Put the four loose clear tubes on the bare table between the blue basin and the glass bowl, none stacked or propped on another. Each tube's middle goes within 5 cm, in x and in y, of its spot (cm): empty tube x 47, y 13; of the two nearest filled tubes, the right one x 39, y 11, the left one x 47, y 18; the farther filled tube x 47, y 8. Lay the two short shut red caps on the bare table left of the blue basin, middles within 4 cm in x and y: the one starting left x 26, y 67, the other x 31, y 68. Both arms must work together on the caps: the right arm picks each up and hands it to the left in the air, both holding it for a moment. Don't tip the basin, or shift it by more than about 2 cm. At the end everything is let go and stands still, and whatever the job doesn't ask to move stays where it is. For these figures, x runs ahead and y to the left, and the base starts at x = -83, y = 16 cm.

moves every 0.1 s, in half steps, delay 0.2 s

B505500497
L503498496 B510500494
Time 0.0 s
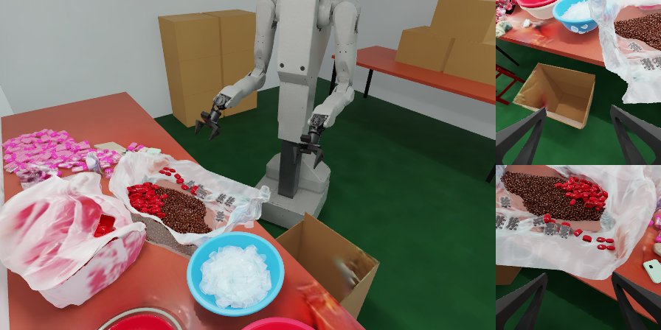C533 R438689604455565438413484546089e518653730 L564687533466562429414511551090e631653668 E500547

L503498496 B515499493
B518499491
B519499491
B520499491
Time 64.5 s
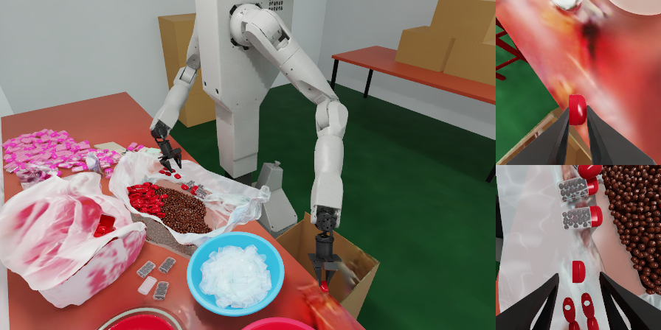C533 R406724574537587467433500426056e415638689 L563725403497583444400499505023e579627529 E500547

R497504498 L492542487
L494530491
L499518490
L498506492500500500518
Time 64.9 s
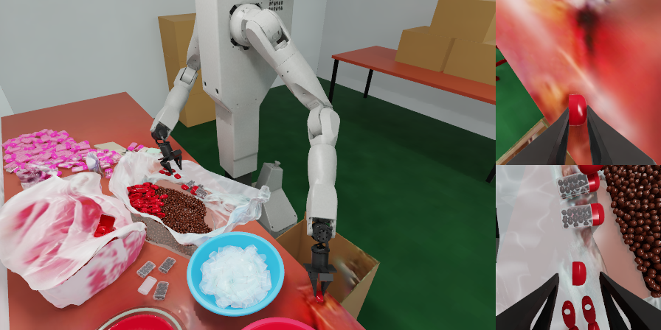C533 R406725574537587467433500426056e416638689 L561733401496582443400498504023e572631524 E500547

L500506500501500498518
L499504502501500498514
hold
hold
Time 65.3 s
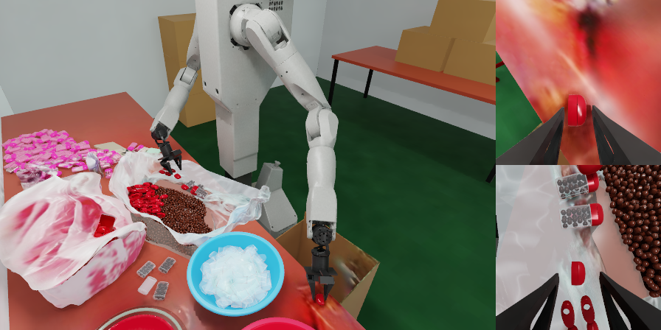C533 R405725574537587467433500426056e416638688 L561733399497582443400498504039e570631523 E500547

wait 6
R502510501500500500492 L500486500
R501520503500500500492 L500472500
R501532503500500500489 L497452501
R503536502501500498495 L506438499
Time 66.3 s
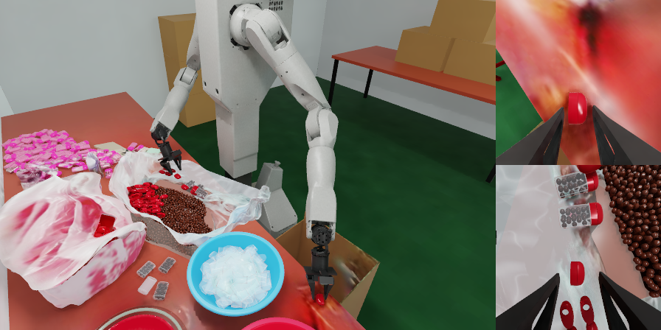C533 R405726574536587467433500426049e416639688 L560732400497582444400500504039e571630524 E500547

R503528499 L506438502
R501518498 L504444505
R499508497500500500492 L503460507
R500504500500500500492 L501474506
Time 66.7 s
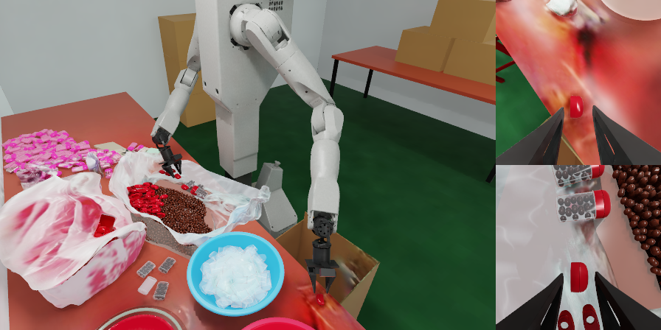C533 R405732574537587467433500426042e417640686 L561719399497582443400500504039e577628527 E500547

R502500501500500500485 L501490506
R502500501500500500485 L502498504
R502500501500500500485 L505500503
R502500501500500500486
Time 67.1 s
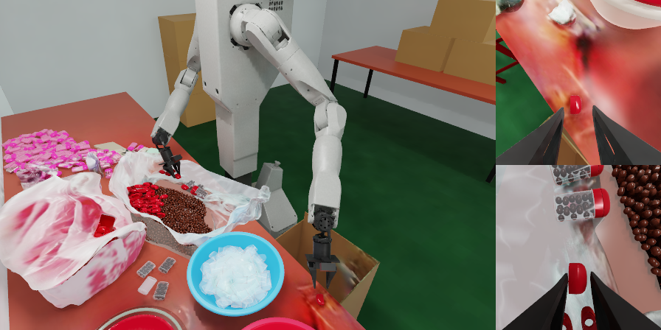C533 R405732574537587467433500426024e417640685 L561717400497582443400500504039e579627528 E500547

R502500501500500500492
R501490503500500500492 L504482505
R501482503500500500492 L506468509
R500468500 L506444516
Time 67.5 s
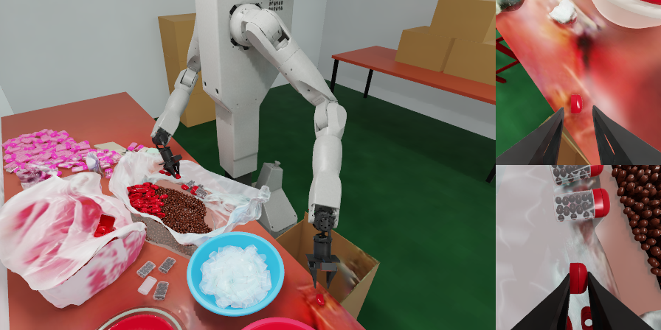C533 R405732574537587467433500426023e417640686 L561716400497582444400500504039e580626529 E500547

R499460502 L507428522
R497446501 L499410542
R500438500 L490402563
R507428493491500492490 L462420595507508522506
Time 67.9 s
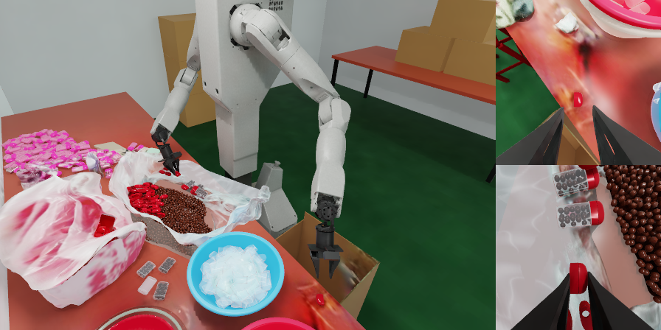C533 R405725573536587467433499425023e416638688 L562701403498582443400500503039e586623536 E500547

R514424485483498482490 L444444614516514542506
R526424474478498476490 L435472625522514550509
R536426464477498473490 L435490625521512548506e512494587
R549432451475498472490 L424498622519512551509
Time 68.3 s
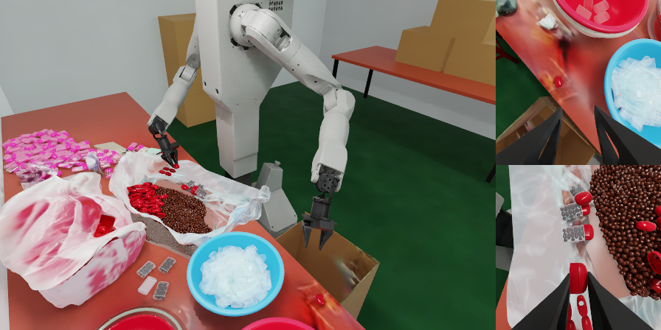C533 R408708569547577457433499426023e415637690 L550686425470583453405471510048e592620553 E500547

R555440438474498471490 L420502622521514552507
R563450429474498471490 L421502620519514551510
R564458428474498471490 L425504618520514549506
R563464426474500471490 L425502618520512549506
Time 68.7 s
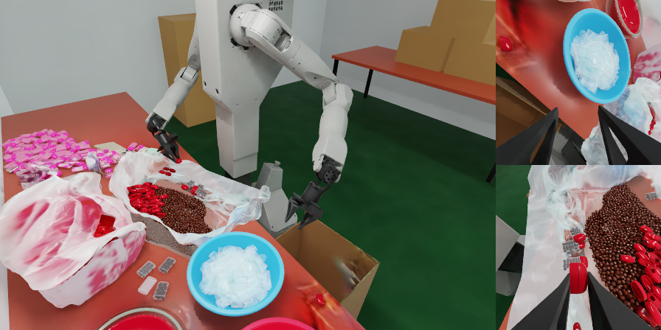C533 R418696557561558445434498425023e419640686 L533686448436570468424437513059e594619567 E500547

R562468428475500469490 L422502619522512550500
R563466426475498469490 L421498616521512552500e509484534
R561464425474498471490 L424500615520514549500e509484523
R559462424474500471490 L428500613519514548500
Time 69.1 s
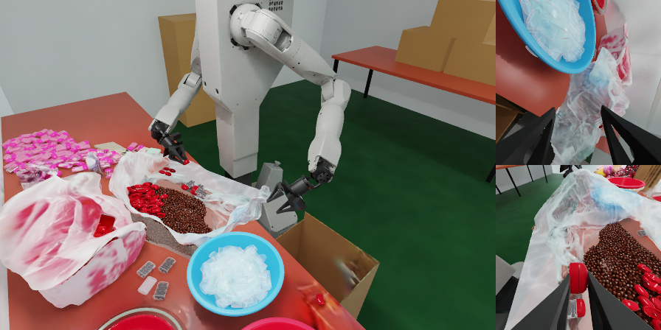C533 R428690544570537439435498424023e425645678 L517685469414548482450414508063e594618574 E500547

R559462424474500471490 L427500607519514548500
R562464428475498472490 L419496605517512550500
R562464428475498472490 L410496604519514551500
R556466434477498473490 L401486585519512551500e482524473
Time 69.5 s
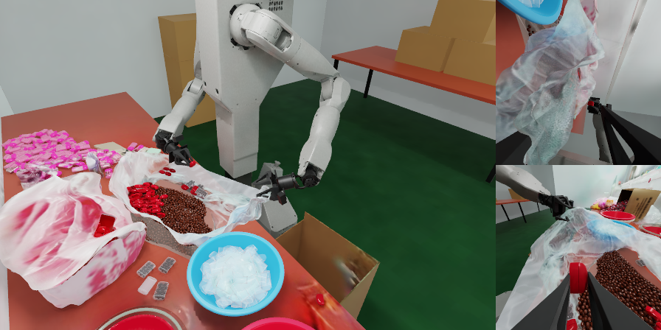C533 R439683530575511435434497425023e433650665 L502684493401516497484401498063e593618577 E500547

R549468436479500474490 L389484573517512550500e476532456
R541474448483500479490 L390474547513514542500
R535476454485500483490 L391468524511512538500
R529480464489498488490 L405468507503506524500
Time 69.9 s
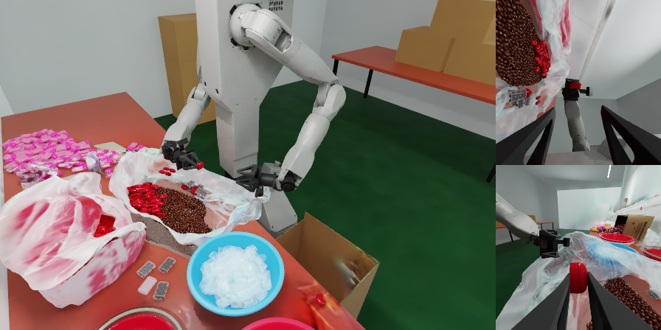C533 R450676518575486435434497425023e442653652 L480681511402479506520403483063e587624574 E500547

R523486469493498493490 L414474503501502510500e483518460
R513488477 L443482503e506500458
R508490484 L466488504
R503496492 L487492491
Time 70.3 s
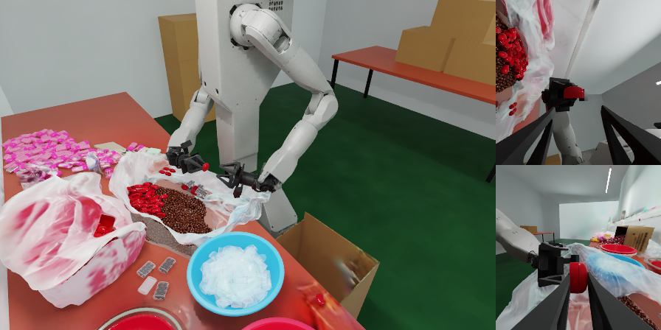C533 R455674512575480437435497424023e445653647 L465676513405471507527406480063e583629569 E500547

L494496494e504496486
Le507496490
hold
hold
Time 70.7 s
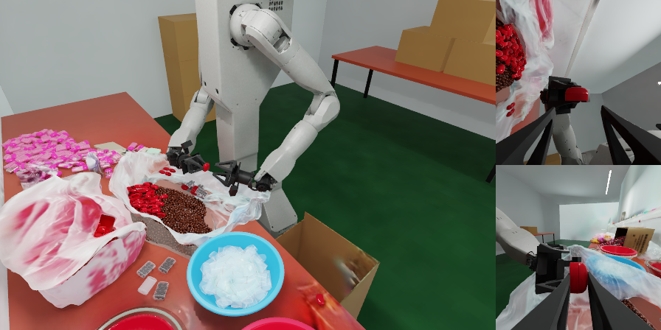C533 R455673512575480437435497424023e445653646 L464675512405471507527406481063e583629566 E500547

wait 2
L488498497
L476498496
L462494496e494506472
L453490498e494506465
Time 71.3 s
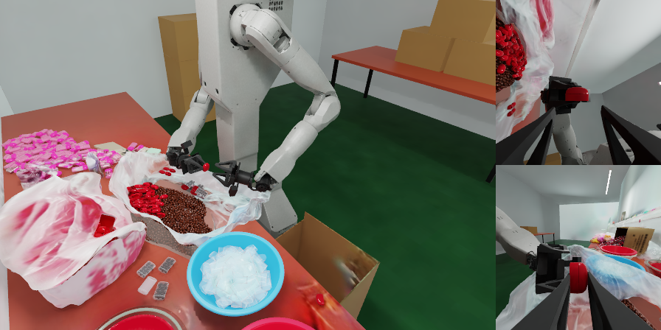C533 R455674512575480437435497424023e445653646 L461676512404472507527405481063e583630564 E500547

L464492500
L476488493
L488492497500498500492
L496496499500498500492e506496487
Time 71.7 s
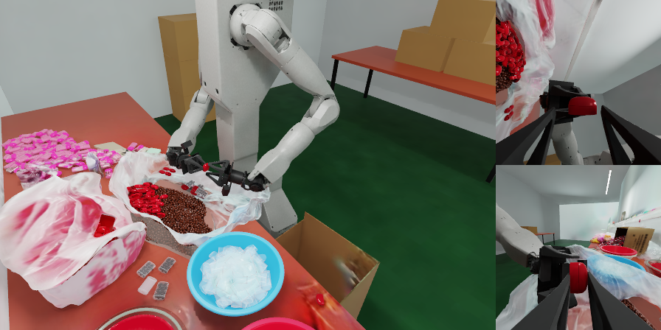C533 R455674512575480437435497424023e445653645 L455675512404472508526405481063e582631561 E500547

L498498499500500500485e507494486
L500500500500502500485
L500500500500500500485
L500500500500500500485
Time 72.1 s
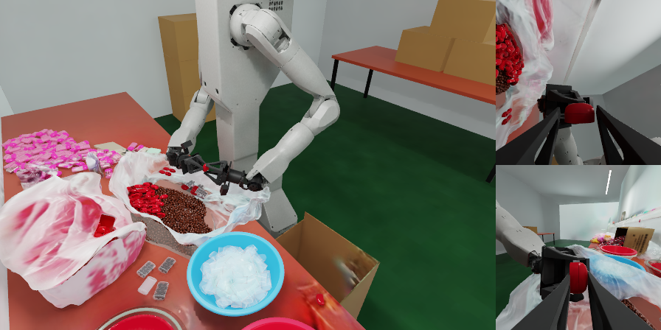C533 R455674512575480437435497424023e445653645 L454674511404472507527405481041e582631559 E500547

L499500502500500500485
L499500502500500500492
L499500502500500500492
L500500500500500500492
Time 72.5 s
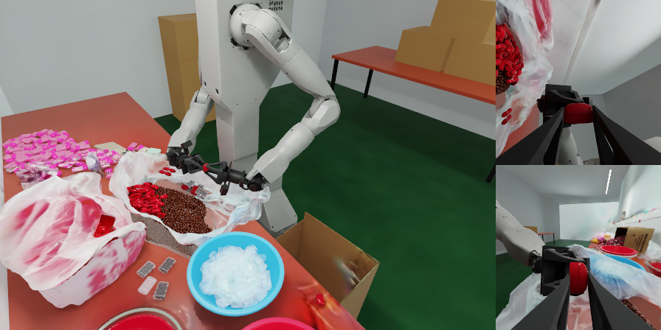C533 R455674512575480437435497424023e445653645 L454674511404472507527405481039e582630559 E500547

hold
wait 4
R502498501500500500519
R500498500500500500519
R500500500500500500515
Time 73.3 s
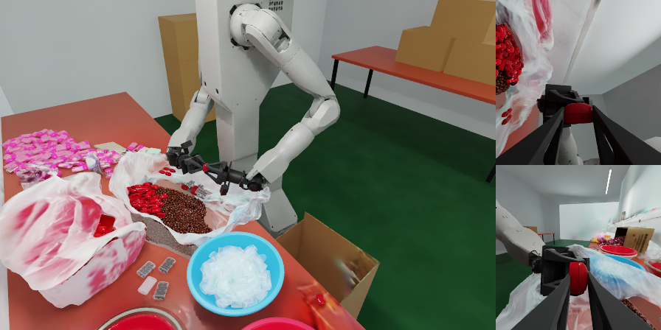C533 R455674512575480437435497424032e445653645 L454674511404472506527405482039e582630559 E500547

hold
hold
hold
hold
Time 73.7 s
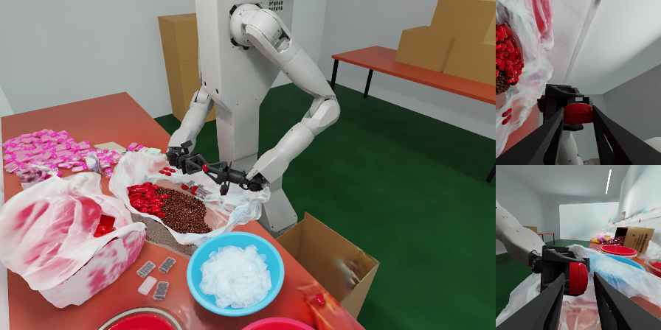C533 R455674512575480437435497424040e445653646 L454674511404471507527406481039e583630559 E500547

R489504509 L517502499
R478506519 L533504498
R461512534 L561506495
R446518546 L579508490e549456470
R429524561 L600516468494496480490e570432470
R419526569 L612520449486492462490
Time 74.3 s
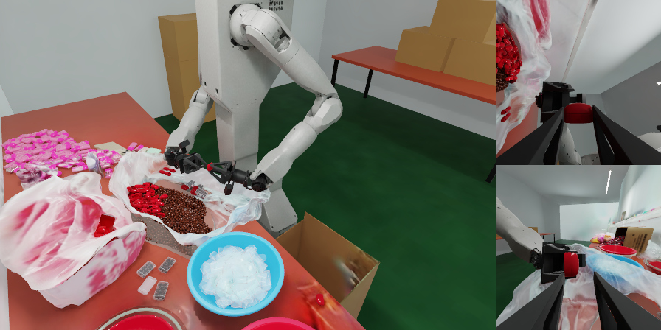C533 R449675517575480437435497424040e442653649 L463673511405470506529406481039e588625558 E500547

R416526569 L620516426483488453490
R420526567 L619514418482488450490
R438522555 L611514401480486446490
R447518544 L600512391480486446490e529458521
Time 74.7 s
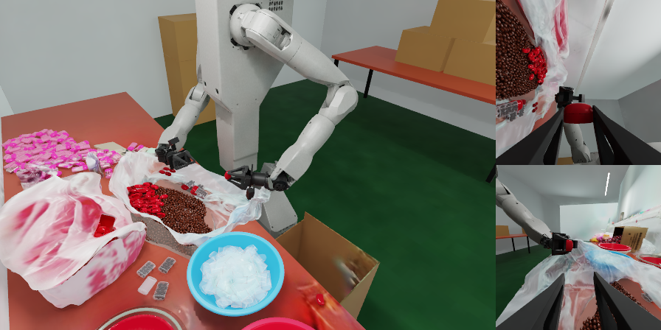C533 R432679531575480437435497424040e436652656 L487679495400504500496400494039e600612556 E500547

R464512529 L588510395482488450490e504496541
R475508520 L578508396483486453490
R489502510 L578514400483486453490
R498502503 L579510391481488452490e490516501
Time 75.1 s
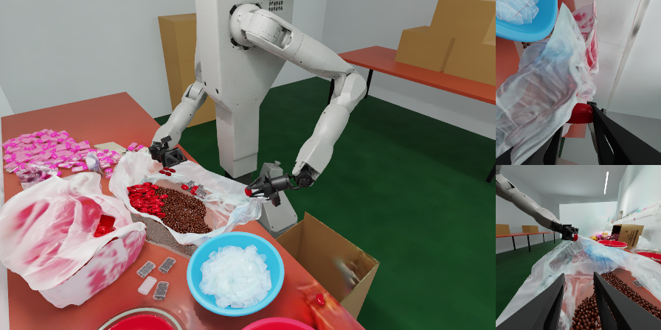C533 R425682537575480437435497424040e433651659 L505682472409540487460409505039e604606558 E500547

Re483496508 L580504382480486454490e482526495
Re482494510 L574506384482484455490
R496502502 L573510390482486455490
R488500504 L577508383480488451490e476528463
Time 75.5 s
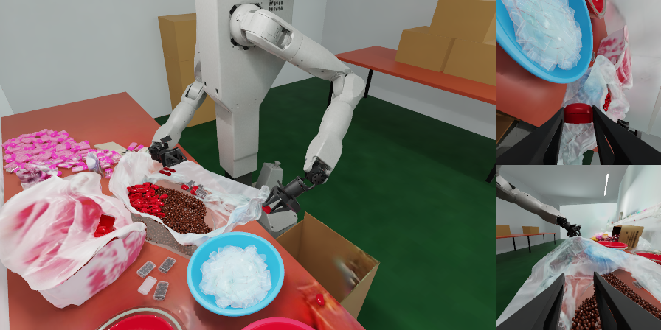C533 R427681536575479437435497424040e431650660 L521684450429566473430429510039e602609556 E500547

L578500374478488450490e468538457
R506502502 L568500375479486455490
L567508384482488455490
L577506376480488451490
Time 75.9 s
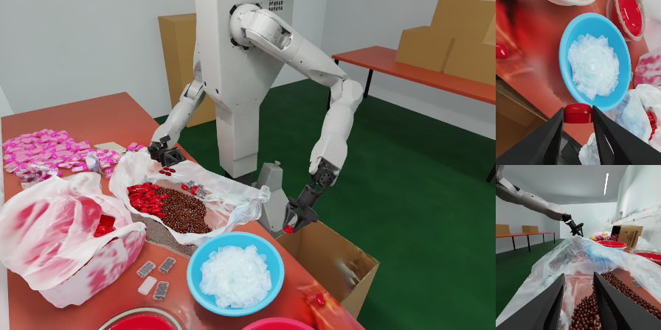C533 R426681537575480437435497424040e430650660 L539687427459581458409460510039e598613547 E500547

Re486496507 L573520375480488451490e461526424
Re484496506 L560534379480488451490e446536422
R496500499 L544566390485492468490
R496498499 L537588400492496483490
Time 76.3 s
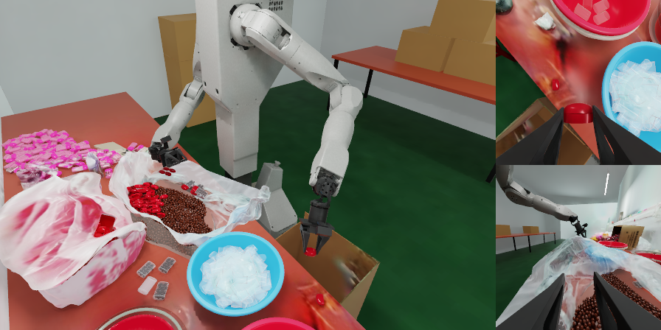C533 R427682537576480438436497423040e429650661 L553691407490584446401492506039e593615535 E500547

L524584416496498495490
R504500498 L513584432
R503500499 L496582452e430534447
L487582465e426536456
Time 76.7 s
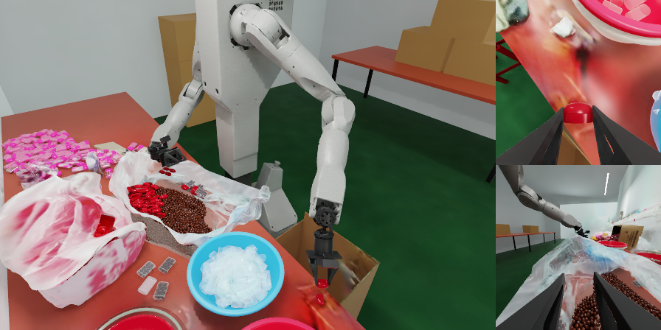C533 R426681537575480437435497424040e428650661 L560714393497583444400500505039e580621520 E500547

L489574473
L487568480
L492550480
L493538481
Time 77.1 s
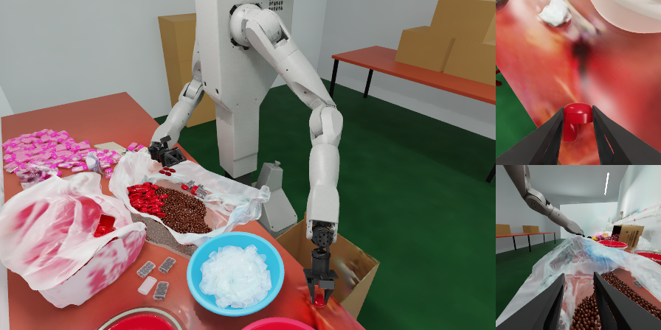C533 R426681537575480437435497424040e428650661 L558729389497583444400499505039e569626512 E500547

Re489496505 L494524484
Re488496504 L493516488
L496510495500500500518
L499506502500500500518
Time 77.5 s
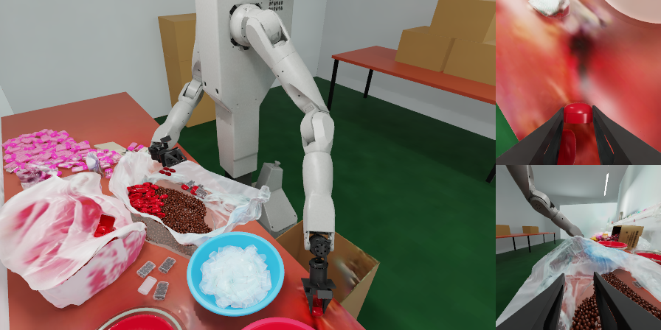C533 R426682537575480437436497424040e428649661 L556732386497582443400499504039e563628509 E500547

L499506504500500500514
hold
hold
hold
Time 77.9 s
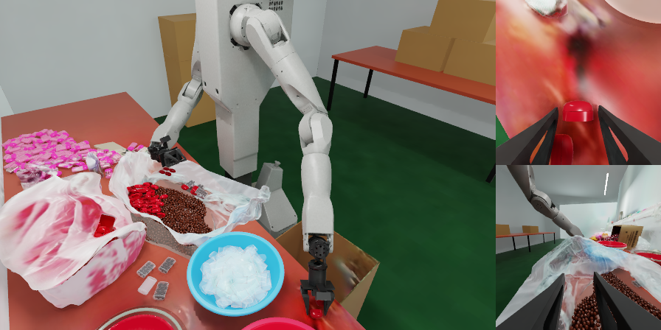C533 R426681537575480437435497424040e427649661 L556734386497582443400499504055e561628508 E500547

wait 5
L500484500
L500470500
L503450502
L507438504
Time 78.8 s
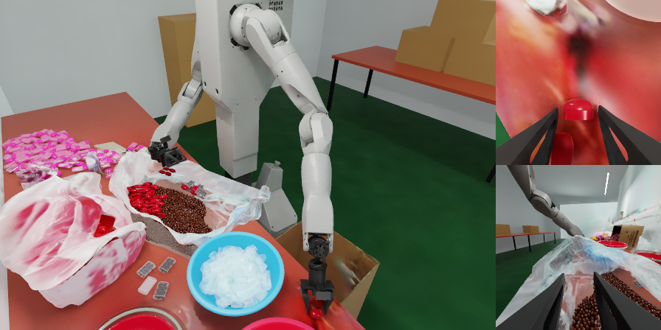C533 R426681537575480437435497424040e427649661 L556731387497582443400499504055e565627510 E500547

L507424512
L507446514
L507438522
L508434539503500499510
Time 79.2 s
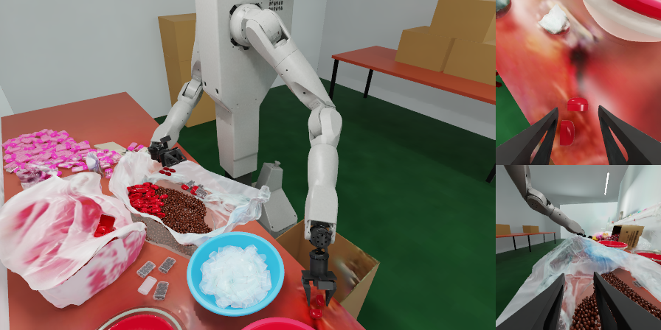C533 R426681537575480437435497424040e427649661 L557718387497581442400499504055e573624515 E500547

L504442541502502501510
L516440556501500498506
L517444573503500499505e548492580
L511442586502500501505e547494593
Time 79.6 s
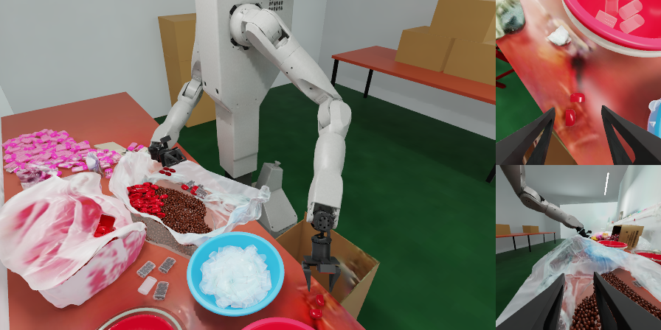C533 R425681537575480437435497424040e427649661 L557704394497582442400499504065e584621526 E500547

L518464579
L513476568
L510484547
L507484529
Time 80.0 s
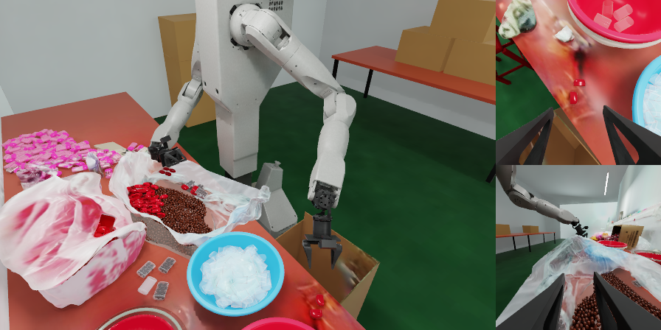C533 R425681537575480437435497424040e427649662 L559696408497582443400499504068e590620537 E500547

L502490511e496508517
L501494503e492510509
hold
hold
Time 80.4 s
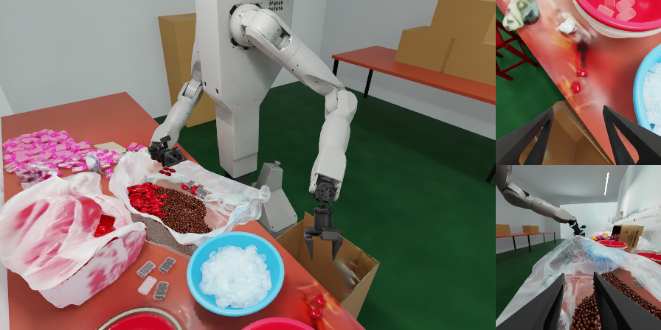C533 R425681537575480437435497424040e427649661 L561694410498582443400500504068e592619541 E500547

hold
hold
hold
hold
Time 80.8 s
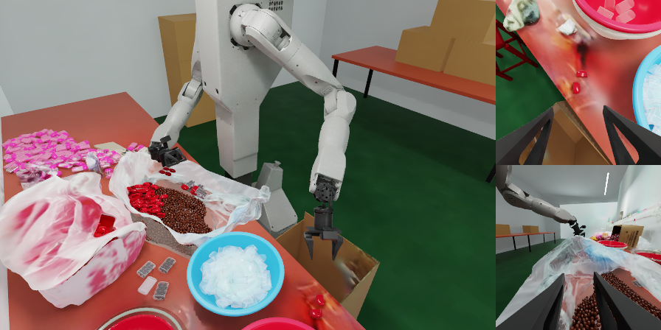C533 R425681537575480437435497424040e427649661 L561694410497582443400500504068e591620542 E500547

hold
hold
hold
hold
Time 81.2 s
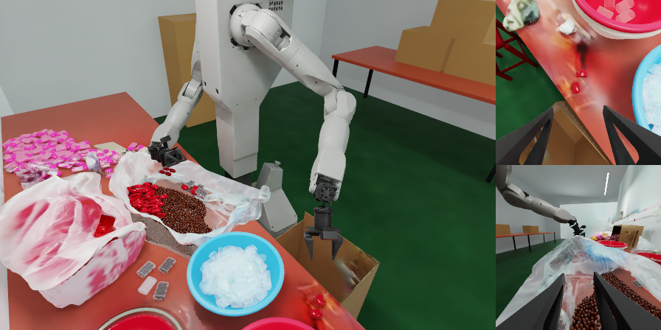C533 R425681537575480437435497424040e427649661 L561695410497582443400499504068e591620542 E500547

hold
hold
hold
hold
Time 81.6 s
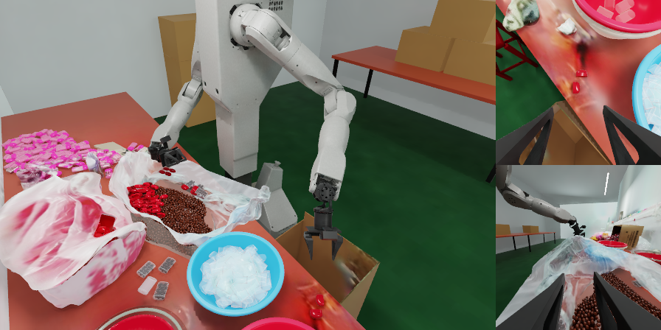C533 R425681537575480437435497424040e427649661 L561695410497582443400499504068e591620542 E500547

done
